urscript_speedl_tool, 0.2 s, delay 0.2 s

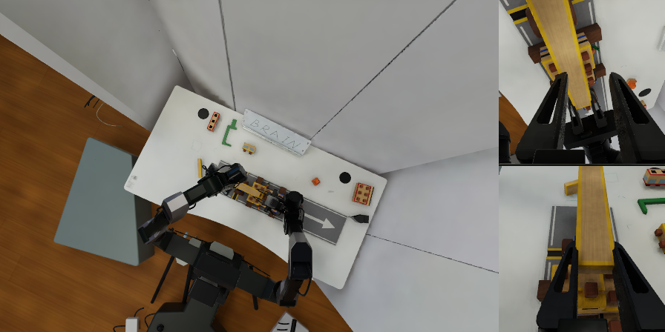R 38 1264 8, -85 30 43, 44 -4 90, 31. L -56 1206 65, 28 95 12, 58 -27 77, 40. Camera 1430, 0 99 11, 100 0 0

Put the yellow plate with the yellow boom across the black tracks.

speedl(in_tool([-0.034, -0.005, -0.008, 0.09, 0.05, 0.06]), a=5) # right
rq_move(254) # right
speedl(in_tool([0.005, 0.006, -0.004, -0.03, 0.02, -0.01]), a=5) # left
rq_move(153) # left
